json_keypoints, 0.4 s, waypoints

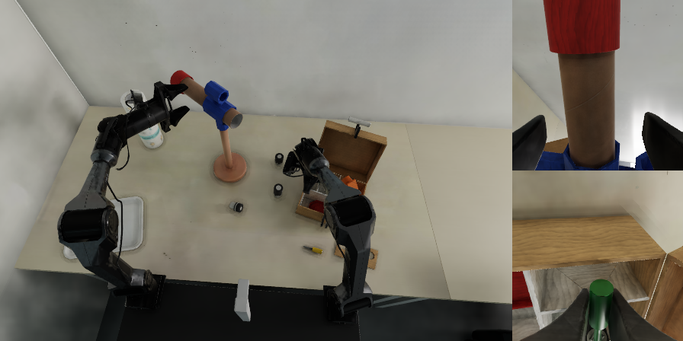R 401 -231 90, 11 -32 -94, 93 -30 21, 15. L 487 206 365, 75 -63 -20, 17 -11 98, 73. Camera -97 -41 1021, 48 2 -88, 6 -100 1
{"right": {"points": [388.0, -193.4, 202.7, 385.0, -226.2, 86.0, 417.2, -236.6, 93.2]}, "left": {"points": [397.6, 282.6, 389.2, 494.9, 201.1, 410.4, 479.2, 211.7, 319.4]}}

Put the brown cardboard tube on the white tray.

{"right": {"points": [388.6, -192.7, 194.0, 393.0, -227.5, 78.8, 411.6, -233.4, 83.1]}, "left": {"points": [397.7, 282.6, 389.3, 495.0, 200.9, 411.0, 479.2, 211.9, 318.8]}}
